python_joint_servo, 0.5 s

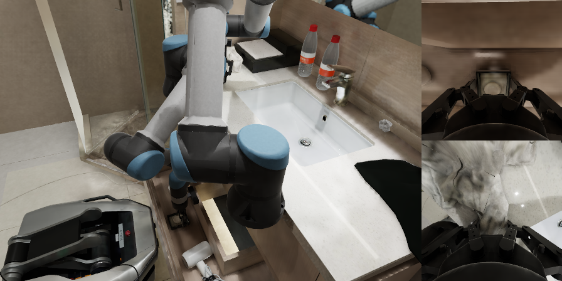R joints -116 -53 89 -120 -89 9, 158 314 651, -6 -8 -99, 81 -58 0, 56. L joints -329 29 106 -225 -90 -149, -103 114 54, 0 0 -100, -1 -100 0, 85. Camera -293 -744 1270, 29 71 -64, 93 -37 0
right.servo_j([-2.023, -0.928, 1.559, -2.103, -1.554, 0.166])
right.gripper.move(0.056)
left.servo_j([-5.748, 0.504, 1.844, -3.919, -1.571, -2.598])
left.gripper.move(0.085)

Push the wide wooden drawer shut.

right.gripper.move(0.017)
left.servo_j([-5.748, 0.319, 2.139, -4.028, -1.571, -2.598])
